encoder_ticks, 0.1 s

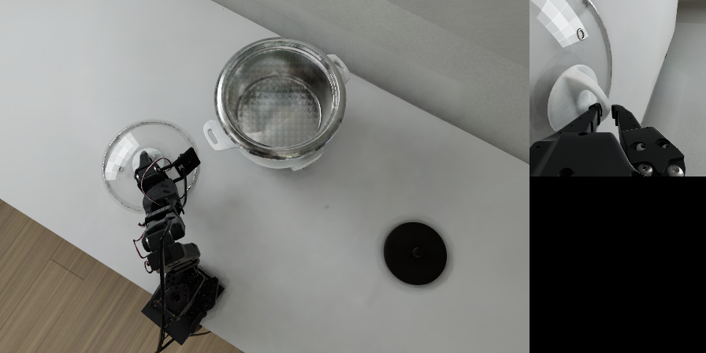R joints -63 -7 69 -42 6, 121 227 59, 42 79 -44, 14 42 90, 8. Camera 65 -112 891, 19 15 -97, 61 -79 0
1328,1972,2839,1570,2116,8

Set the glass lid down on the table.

1328,1993,2843,1548,2113,30
